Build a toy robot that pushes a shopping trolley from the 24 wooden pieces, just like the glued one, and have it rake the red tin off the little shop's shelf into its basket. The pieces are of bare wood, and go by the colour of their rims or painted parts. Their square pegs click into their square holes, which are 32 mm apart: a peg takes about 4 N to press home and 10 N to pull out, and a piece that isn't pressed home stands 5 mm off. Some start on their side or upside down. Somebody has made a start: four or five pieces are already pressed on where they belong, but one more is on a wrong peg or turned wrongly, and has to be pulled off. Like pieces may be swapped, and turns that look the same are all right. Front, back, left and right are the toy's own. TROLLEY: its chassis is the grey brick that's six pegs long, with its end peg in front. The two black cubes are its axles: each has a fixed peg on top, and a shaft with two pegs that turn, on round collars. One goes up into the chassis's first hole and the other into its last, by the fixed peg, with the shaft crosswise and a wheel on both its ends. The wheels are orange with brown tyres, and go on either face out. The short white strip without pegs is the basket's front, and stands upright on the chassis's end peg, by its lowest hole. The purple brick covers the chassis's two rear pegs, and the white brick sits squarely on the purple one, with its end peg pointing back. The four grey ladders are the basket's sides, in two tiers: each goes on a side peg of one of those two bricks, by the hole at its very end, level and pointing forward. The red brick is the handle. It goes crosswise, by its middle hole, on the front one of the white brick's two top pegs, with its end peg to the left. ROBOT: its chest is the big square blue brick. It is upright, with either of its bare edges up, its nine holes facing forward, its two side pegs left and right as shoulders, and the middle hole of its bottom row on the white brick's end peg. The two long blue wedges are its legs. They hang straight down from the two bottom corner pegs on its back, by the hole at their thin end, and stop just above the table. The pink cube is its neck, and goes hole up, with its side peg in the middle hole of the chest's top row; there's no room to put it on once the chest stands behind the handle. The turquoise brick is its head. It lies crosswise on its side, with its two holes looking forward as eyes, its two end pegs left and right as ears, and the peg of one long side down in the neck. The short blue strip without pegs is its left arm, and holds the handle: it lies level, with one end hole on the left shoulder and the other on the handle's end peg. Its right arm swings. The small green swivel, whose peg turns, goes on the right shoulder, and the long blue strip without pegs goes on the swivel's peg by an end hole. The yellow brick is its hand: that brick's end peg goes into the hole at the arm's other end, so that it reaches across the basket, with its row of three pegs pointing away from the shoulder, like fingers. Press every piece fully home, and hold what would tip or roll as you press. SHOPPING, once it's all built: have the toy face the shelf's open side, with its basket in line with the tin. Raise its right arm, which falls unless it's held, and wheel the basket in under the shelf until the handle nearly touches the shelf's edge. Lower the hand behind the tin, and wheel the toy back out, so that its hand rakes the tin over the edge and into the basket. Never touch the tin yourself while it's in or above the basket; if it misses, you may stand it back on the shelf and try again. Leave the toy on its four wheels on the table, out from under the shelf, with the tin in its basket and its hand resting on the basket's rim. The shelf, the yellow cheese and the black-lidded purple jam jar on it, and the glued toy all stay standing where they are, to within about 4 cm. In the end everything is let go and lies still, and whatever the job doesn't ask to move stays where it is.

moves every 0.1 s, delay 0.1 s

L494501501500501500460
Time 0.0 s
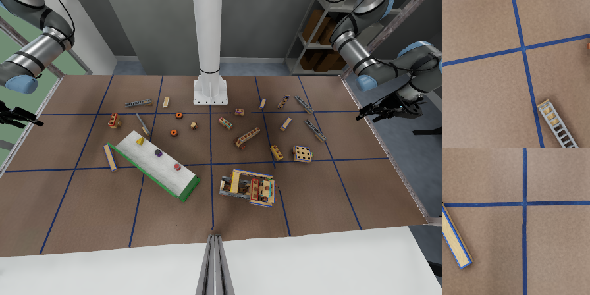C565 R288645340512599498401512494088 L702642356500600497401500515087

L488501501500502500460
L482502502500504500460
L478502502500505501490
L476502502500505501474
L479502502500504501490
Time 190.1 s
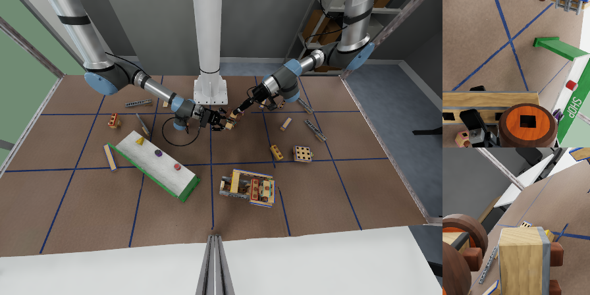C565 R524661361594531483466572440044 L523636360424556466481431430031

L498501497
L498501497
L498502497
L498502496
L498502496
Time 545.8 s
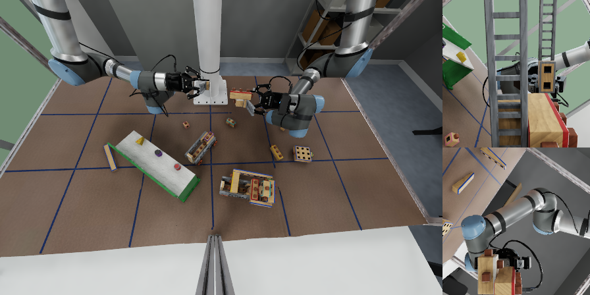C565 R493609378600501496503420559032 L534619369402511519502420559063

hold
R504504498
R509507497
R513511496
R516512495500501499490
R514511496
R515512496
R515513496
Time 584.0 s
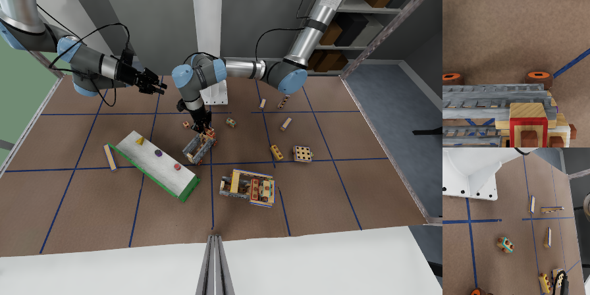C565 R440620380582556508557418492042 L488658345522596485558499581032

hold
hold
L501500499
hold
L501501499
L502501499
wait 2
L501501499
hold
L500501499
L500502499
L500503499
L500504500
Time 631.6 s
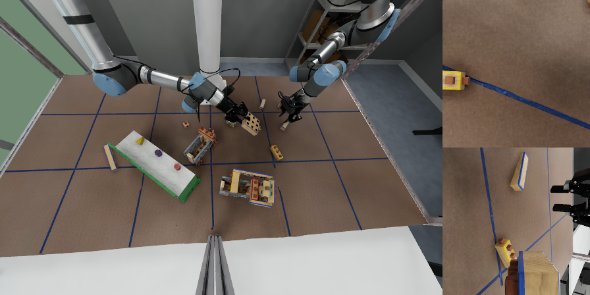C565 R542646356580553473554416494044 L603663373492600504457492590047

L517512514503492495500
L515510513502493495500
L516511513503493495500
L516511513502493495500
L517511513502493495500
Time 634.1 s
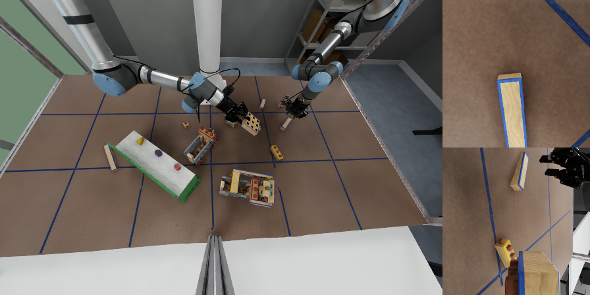C565 R542646356580553473554416494044 L628679393513598516429498570047

L512508509501496497500
L510506508501497498500
L509506507501497498500
L508505506501497498500
L508505506
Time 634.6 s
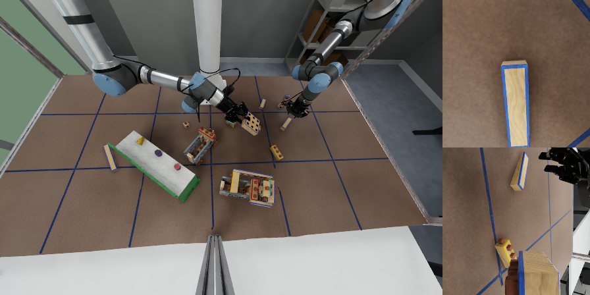C565 R542646356580553473554416494044 L631681395514597517426499567047

L508504506
L508504506
L507504505501498499500
L506504505
L506504504
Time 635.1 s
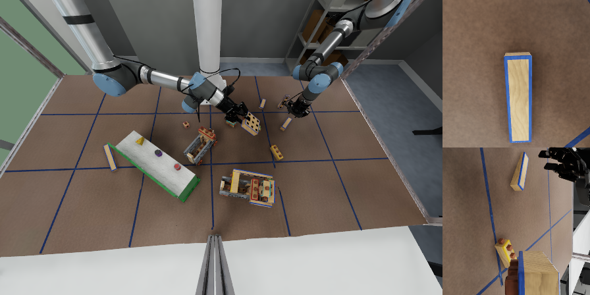C565 R542646356580553473554416494044 L633682396515597518425499566047

L505503504
L504503504
L504503504500499499500
L504503504
L504503503
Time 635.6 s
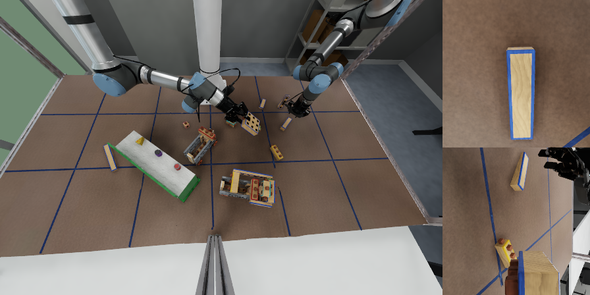C565 R542646356580553473554416494044 L635682397516597519424500565047

L504502503501499499500
L504502503
L504502503
L504502503
L504503503501499499500
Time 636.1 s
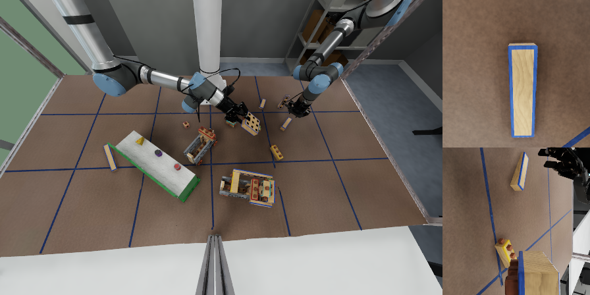C565 R542646356580553473554416494044 L635683398516597519424500565047

L504503503
L503502503
L503502503
L502502503
L502501502
L501501502
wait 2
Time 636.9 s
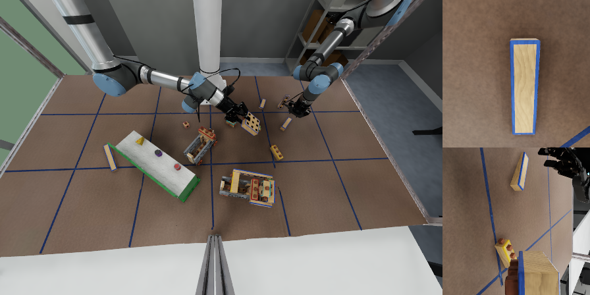C565 R542646356580553473554416494044 L637684399517597520423500564047

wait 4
L498505497
L496510495
L495514494500499500500
L493516492
L494515493
L495515495
L497514496
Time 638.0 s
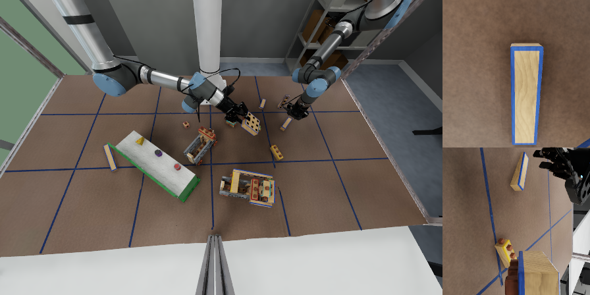C565 R542646356580553473554416494044 L635688397517596520423500564047

L498514498
L499513498
L499512498
L500511498
L500509498
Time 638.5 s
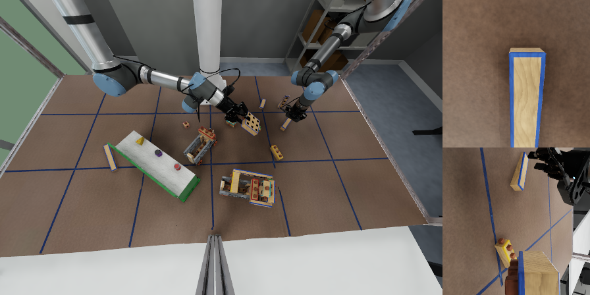C565 R542646356580553473554416494044 L635692397517596520423500563047

L500508499
L500508499
L500507500
L500507500
L500506500
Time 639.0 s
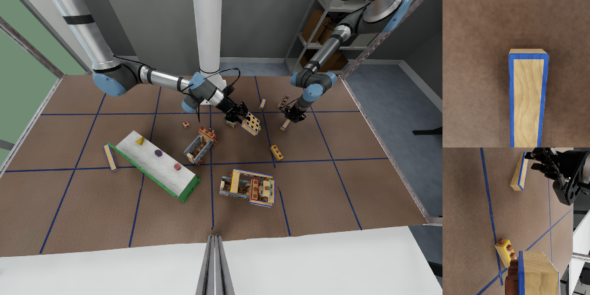C565 R542646356580553473554416494044 L635694397517596520423500563047

L500506499
L500505499
L500505499
L500504499
L500504499
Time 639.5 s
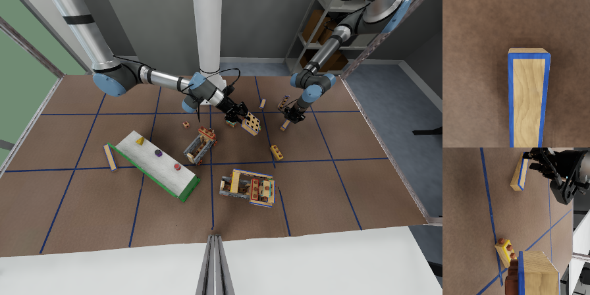C565 R542646356580553473554416494044 L635696398517596520423500563047

L500504499
L500504499
L500504499
L500504499
L500504499
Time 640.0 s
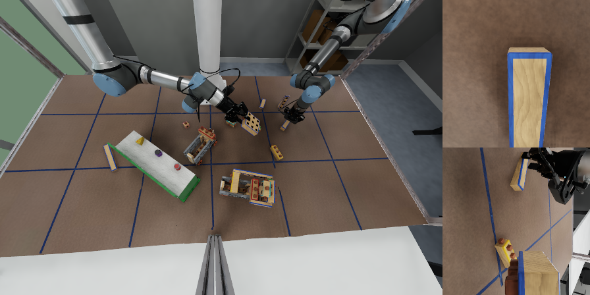C565 R542646356580553473554416494044 L636697398517596520423500563047

L500504499
L500503499
L500502499
hold
L500501499499500500460
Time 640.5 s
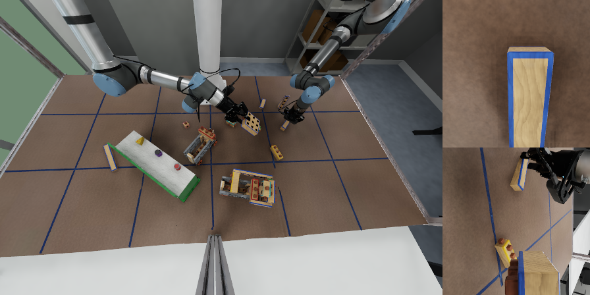C565 R542646356580553473554416494044 L636698398517596520423500563047

L500500499499500500460
L500500499499500500460
hold
L500500500500500500468
L500500500500500500469
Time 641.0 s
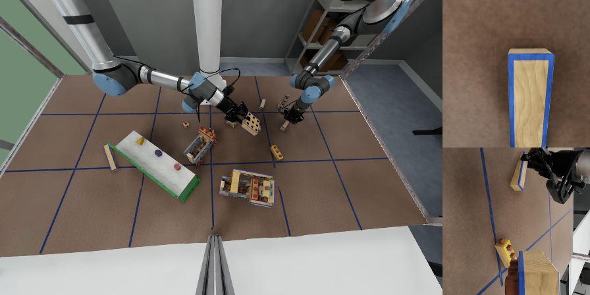C565 R542646356580553473554416494044 L635698398517597519423501563031

L500500500500500500469
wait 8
R495498502504502500490 L501495500
R490496505507504500490 L500491500
R485494507511506501490 L500486500
R483494508512507501490 L501485501
R483494508512508501490 L499482501500498502490
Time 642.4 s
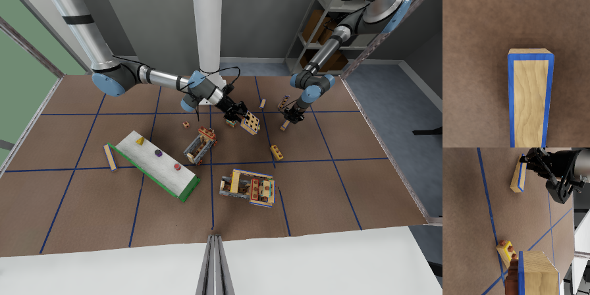C565 R540645357579555474554417487044 L636696397517597519423501564031

R483494507513508501490 L497480501499497505490
R484495506513508501490 L494478501498495507490
R484495506513509501490 L492476501498494508490
R487496504510507501490 L493480501498495507490
R488496503510507501490 L491481500498494508490
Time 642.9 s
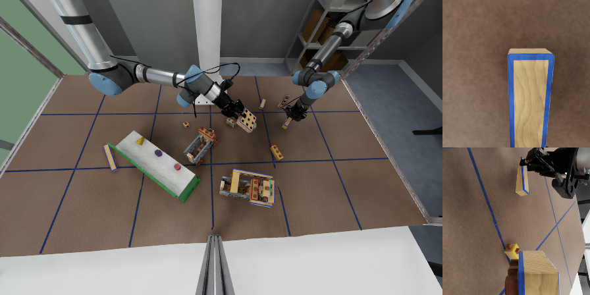C565 R535643360577559475553420472044 L634691397511598518420498560031

R488496503510507502490 L488483500498493509490
R488496503511508502490 L485482500497492510490
R487496504512508502490 L483482500497492511490
R489497503510507501490 L484484500497493510490
R489497503510508501490 L483485500497493510490
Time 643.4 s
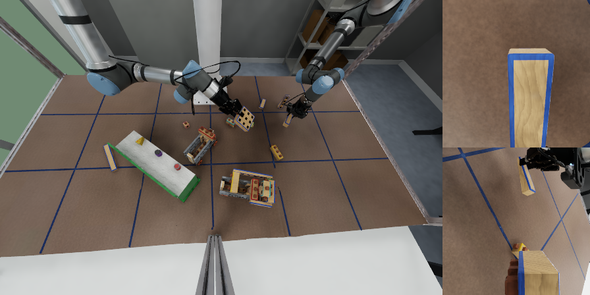C565 R532642361574563476551424459044 L631686397501599515417492555031

R489497503510508501490 L482485499497493510490
R489496503510508501490 L481485499497492510490
R489496503511508501490 L479484499497492510490
R490496503510508501490 L480485499497492510490
R490497503510508502490 L479485499497493510490
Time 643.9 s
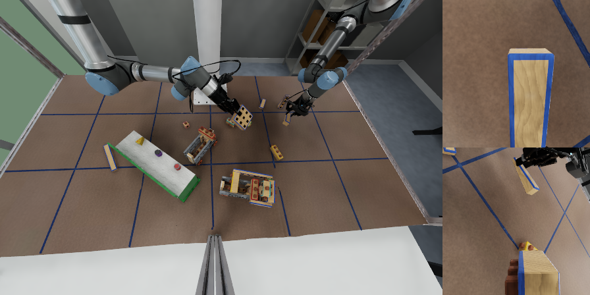C565 R529641363572566477548430447044 L625682397490599511414486548031

R490497503510508502490 L479486499497493510490
R490497503510508502490 L479486500498493510490
R490497502510509502490 L478487500498493510490
R490497502510509501490 L479487500498492510490
R492498501508507501490 L483490500498494507490
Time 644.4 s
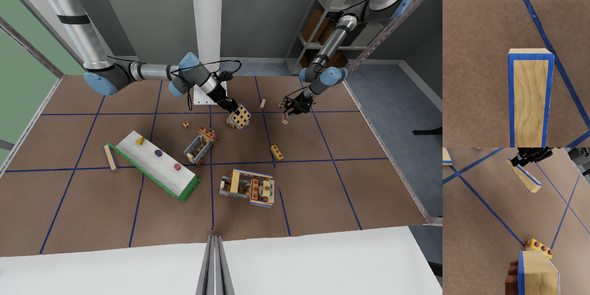C565 R527640364568570479544437436044 L619678396479597507412478543031

R492498502507507501490 L483490500498494507490
R492497502507507501490 L482490500498494507490
R492497502508507501490 L481489499497494508490
R491497502509508501490 L479489499497493509490
R491497502509508501490 L479488499497493509490
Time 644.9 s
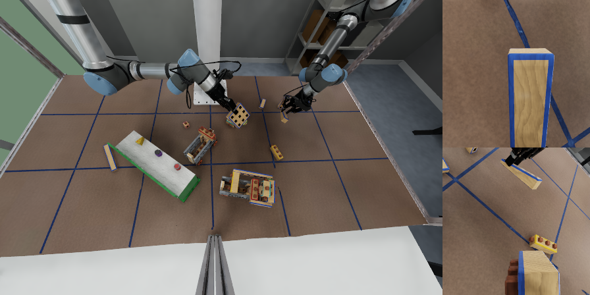C565 R525639365566572480540443428044 L613674396471596502412472537031

R492498501508507501490 L482490499498494508490
R492498502507507502490 L482490499498494508490
R492498502507507502490 L482491499498494508490
R492497502507508502490 L480490499498494508490
R492497502508508502490 L479490499497494508490
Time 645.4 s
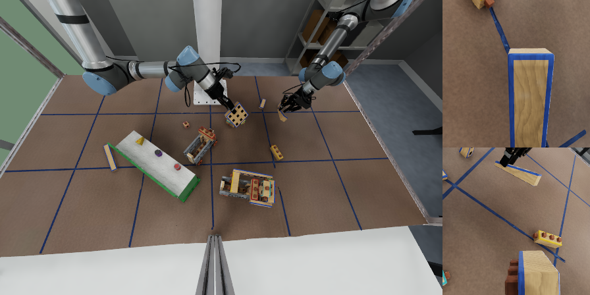C565 R523639366563575481535450420044 L606671395462592497412464532031

R492497502508508501490 L478489498497494508490
R492497501508508501490 L481490498497494508490
R493497501507508501490 L480490498497494508490
R492497501507508501490 L480490499498494508490
R492498502507508502490 L479490499498494508490
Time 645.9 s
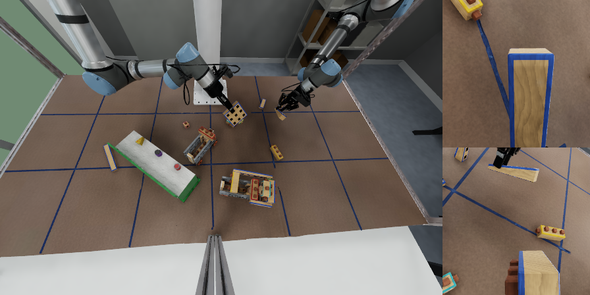C565 R521638367561577482529457415044 L601668395455589492413458528031

R492497502508508502490 L479490499498494508490
R492498502508508502490 L478490498497494508490
R492497502508508501490 L478490498497494508490
R493496502507508501490 L478489498497494508490
R493496502507508501490 L477489498497494508490
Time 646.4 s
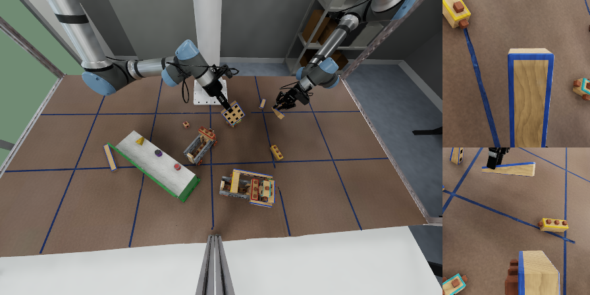C565 R519637368559579483522464409044 L594666394448585487415452524031

R493496502507508501490 L477489498497494508490
R493497502507508502490 L477489498497494508490
R493497502507508502490 L477489498497494508490
R493497502507508502490 L477488498497494508490
R494497501505507501490 L482491499498495507490
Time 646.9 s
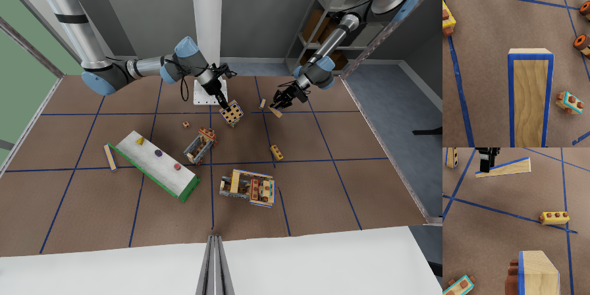C565 R517637369556581485515472405044 L588663393443580481418446520031

R494497501505507501490 L482491499498495507490
R494496501505507501490 L481491499498495507490
R494497501506507501490 L479490499498495507490
R493497501506508501490 L477489498498495507490
R493496502506508501490 L476489498498494508490
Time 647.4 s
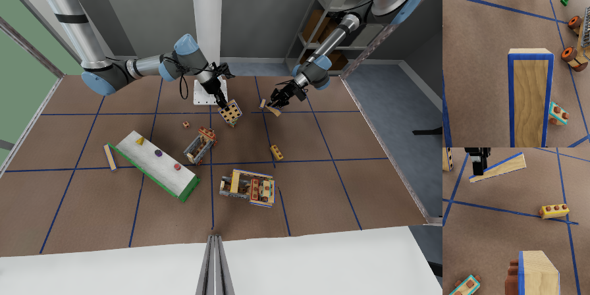C565 R515636370554583485509477403044 L582660393438575476421441517031

R493496502506508501490 L476489498497494508490
R494497501505507501490 L480490498498495507490
R494497501505507501490 L480490498498495507490
R494497501505507502490 L479490498498495507490
R494496502506507502490 L478490498498495507490
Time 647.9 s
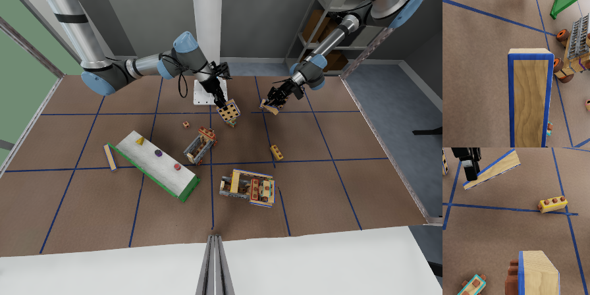C565 R513636371552584486501483401044 L576657392434569470425435513031

R494496502506507502490 L476489498497495507490
R493496502506508501490 L476489498497495507490
R493496502506508501490 L476489498497495507490
R494497501505507501490 L478490499498495507490
R494497501505507501490 L478489499498495507490
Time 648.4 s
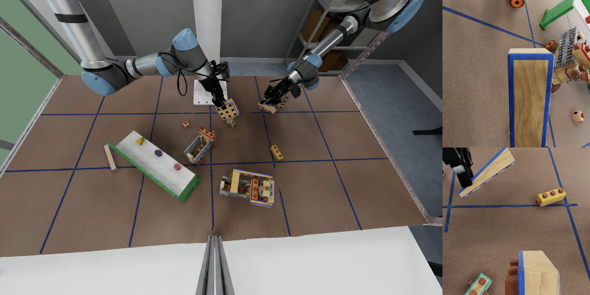C565 R512635372550586488494489401044 L569654392432564465429430511031

R493497501505507502490 L478489498498495507490
R493497502505508502490 L477489498497495507490
R493496502505508502490 L476489498497495507490
R493496502506508502490 L476489498497495507490
R493496502506508501490 L476489498498495507490
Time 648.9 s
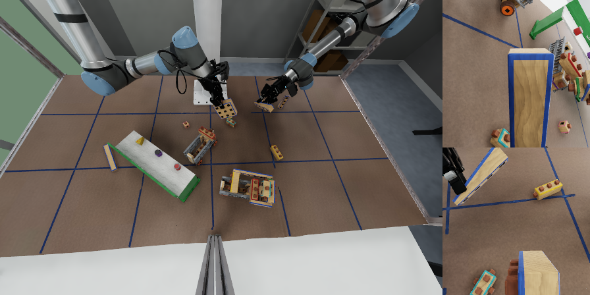C565 R510634373547588489487495401044 L563652391429558459434426509031

R494496502506508501490 L476489498498495507490
R493496502505508501490 L476488498498495507490
R493496502505507501490 L476488498498495507490
R493496502505507502490 L476488498497495507490
R493497502505507502490 L476488498497495507490
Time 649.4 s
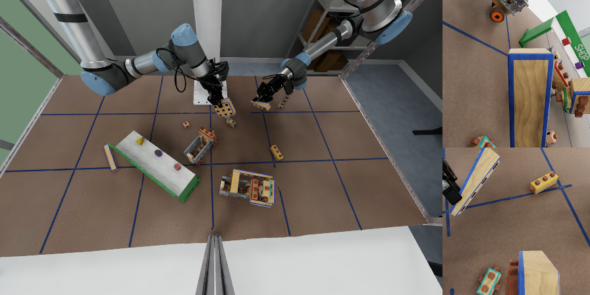C565 R508633374545589491479500402044 L556649391428552454439421507031

R493497502505508502490 L476488498497495507490
R493496502505508502490 L476488498498495507490
R493496502504508502490 L476489498498495507490
R494496501504506501490 L480490499498496506490
R494496502504506501490 L480490499498496506490
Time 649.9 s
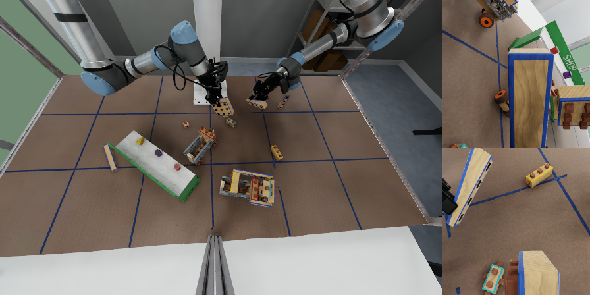C565 R506633375542590492472505404044 L549645390427545449444417506031

R494497502504506501490 L480490499498496506490
R493497502504507501490 L479490498498496506490
R492496502504508502490 L478489498498496506490
R492496502504508502490 L477490498498496506490
R492496502504508502490 L477490498498496506490
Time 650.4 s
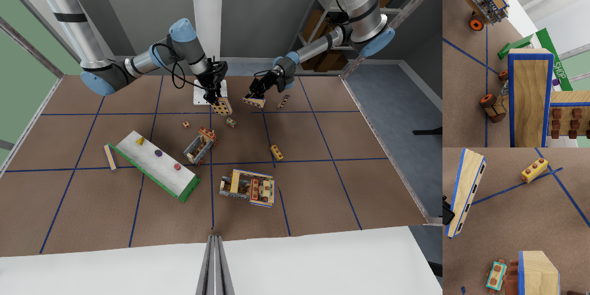C565 R504632376541591493465508407044 L543642390426540445449414506031

R492496503504508502490 L477490498498495506490
R493496502504507501490 L480491498498496505490
R492496503504506501490 L480491498498496504490
R492496503504506501490 L480490498498496504490
R491496503504507502490 L479490498498496504490
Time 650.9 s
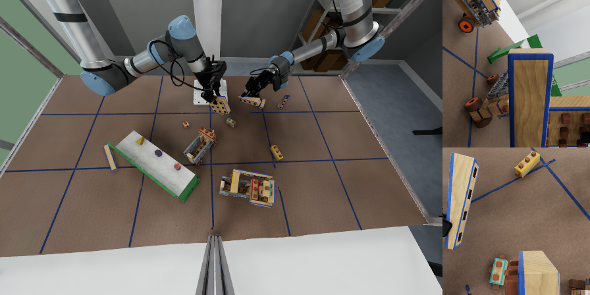C565 R502631377539592494458512410044 L537639389427534441454411505031

R490497503504507502490 L479490498498496504490
R490497503504507502490 L479490499498497505490
R491496503503506502490 L481491499499497504490
R491497502503506501490 L482492499499497504490
R492497502503506501490 L484493499499497504490
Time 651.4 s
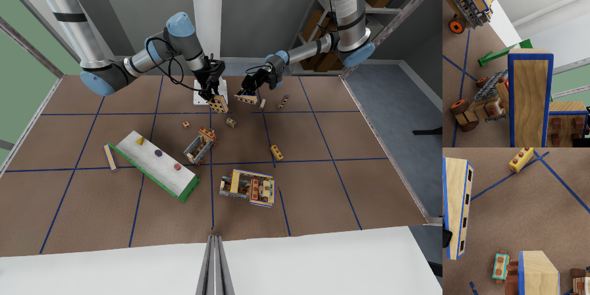C565 R500630378537593495452514413044 L531636389428530438458409505031

R492497502503505501490 L485494499499498503490
R494498501502504501490 L488495499
R495499500501503501490 L489495499499499502490
R496499500 L490496499
R497500499 L491496499499499501490
